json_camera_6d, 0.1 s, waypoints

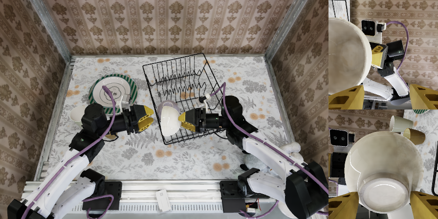R 68 45 838, -98 1 22, 21 38 90, 53. L -49 24 767, 96 -22 20, 5 -55 -83, 43. Camera 992, 0 -49 -87
{"right": {"position": [0.068, 0.045, 0.838], "rotation": [0.069, -0.925, 0.374, 0.205, 0.380, 0.902], "gripper": 0.053}, "left": {"position": [-0.049, 0.024, 0.767], "rotation": [-0.291, -0.807, 0.514, 0.046, -0.549, -0.835], "gripper": 0.043}}

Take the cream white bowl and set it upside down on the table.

{"right": {"position": [0.068, 0.039, 0.811], "rotation": [0.053, -0.962, 0.269, 0.118, 0.273, 0.955], "gripper": 0.012}, "left": {"position": [-0.046, 0.019, 0.759], "rotation": [-0.287, -0.831, 0.476, 0.015, -0.501, -0.865], "gripper": 0.044}}
